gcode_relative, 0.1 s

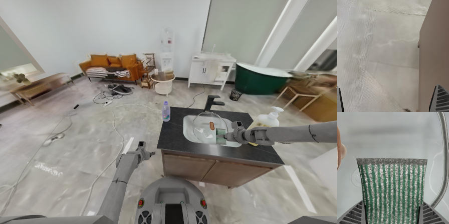R 514 -407 -41, 54 8 -84, -3 -99 -12, 69. L 447 212 -182, 51 -3 -86, -1 -100 3, 119. Base. Camera 52 26 640, 75 0 -66, 0 -100 0

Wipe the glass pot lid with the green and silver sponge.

T1 G91 G1 X-0.5 Y0.1 Z-0.2 A0.0 B0.0 C0.0 S66.4
